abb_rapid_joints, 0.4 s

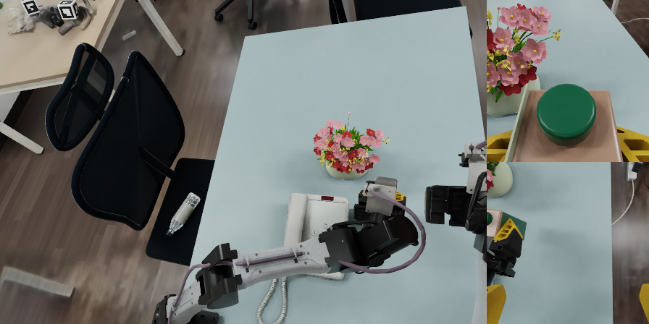R joints -12 76 98 -85 -6 -10, 269 -345 318, 47 2 -88, 1 -100 -2, 94. L joints -68 141 122 -23 -51 -36, 348 -206 157, 90 -14 -41, -15 -99 2, 42. Camera 3 -203 974, 43 37 -82, 18 -93 -33
T_ROB_R: MoveAbsJ [-11.7,75.6,97.6,-84.5,-6.2,-9.9], vmax, fine, tool0;
T_ROB_R: g_MoveTo 94.0;
T_ROB_L: MoveAbsJ [-68.3,140.6,121.7,-22.8,-51.0,-36.3], vmax, fine, tool0;
T_ROB_L: g_MoveTo 42.1;

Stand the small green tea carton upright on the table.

T_ROB_L: MoveAbsJ [-68.1,147.3,123.9,-17.4,-48.7,-32.7], vmax, fine, tool0;
T_ROB_L: g_MoveTo 34.9;
